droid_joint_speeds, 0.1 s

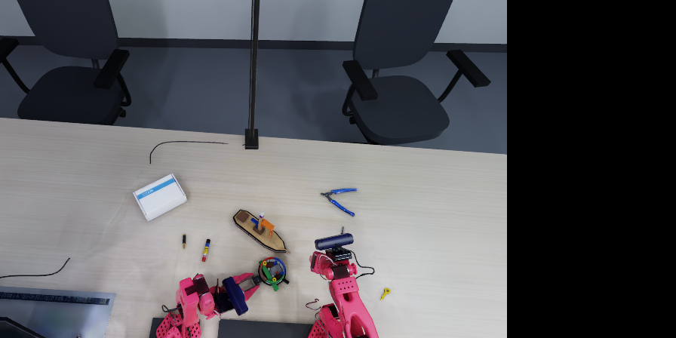R joints -15 -54 50 66 68, 160 -145 93, 46 10 -88, -13 -97 -18, 11. L joints 60 13 82 -67 92, 113 10 21, 46 -75 -48, -85 -52 0, 26. Camera -105 24 878, 57 0 -82, 4 -100 3

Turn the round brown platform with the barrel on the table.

[0.00, 0.00, 0.00, 0.00, 0.00, 0.91, 0.02, -0.89, 0.30, 0.57, 0.13, 0.77]
